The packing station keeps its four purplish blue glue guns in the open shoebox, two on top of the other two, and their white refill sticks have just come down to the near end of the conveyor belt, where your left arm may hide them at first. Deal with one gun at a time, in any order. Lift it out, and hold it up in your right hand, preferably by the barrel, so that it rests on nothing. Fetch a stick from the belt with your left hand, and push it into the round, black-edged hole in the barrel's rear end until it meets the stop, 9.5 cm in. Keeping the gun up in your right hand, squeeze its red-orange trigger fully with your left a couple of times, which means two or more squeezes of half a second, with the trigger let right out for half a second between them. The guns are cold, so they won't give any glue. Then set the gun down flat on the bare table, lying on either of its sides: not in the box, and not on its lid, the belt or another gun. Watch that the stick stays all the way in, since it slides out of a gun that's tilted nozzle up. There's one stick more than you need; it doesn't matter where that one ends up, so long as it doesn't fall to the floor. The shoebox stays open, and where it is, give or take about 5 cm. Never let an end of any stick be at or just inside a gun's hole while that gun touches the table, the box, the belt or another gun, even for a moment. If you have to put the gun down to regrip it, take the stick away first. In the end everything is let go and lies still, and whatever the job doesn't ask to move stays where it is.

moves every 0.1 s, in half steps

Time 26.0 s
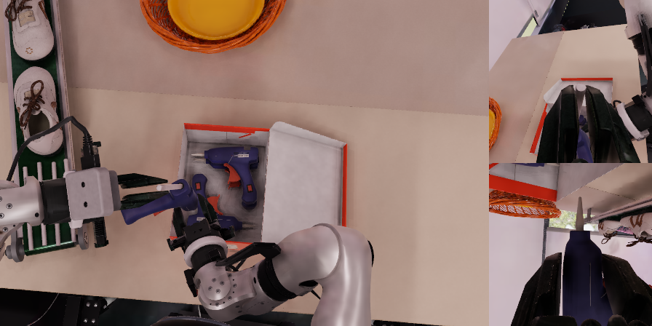C571 R479708309468543585407505462030e527659280 L478657298590538523513527405006e414650251

L499498524478504499495
L499496538467502498495
L496496545464502499495
L494500547464500501495
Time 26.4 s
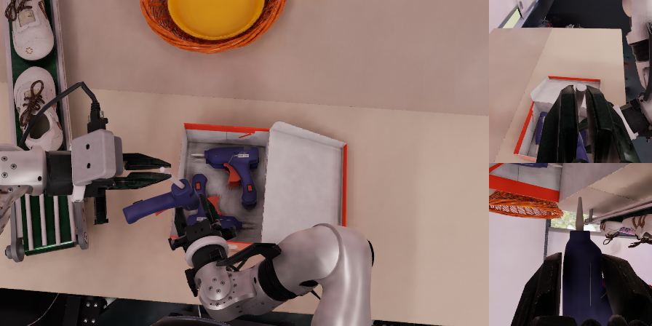C571 R480708309469543585407505463030e527659280 L479657304590541513510508401006e417649260

L494502545466500500495
L493502535480498501495
L493504523492496499495
L494510513
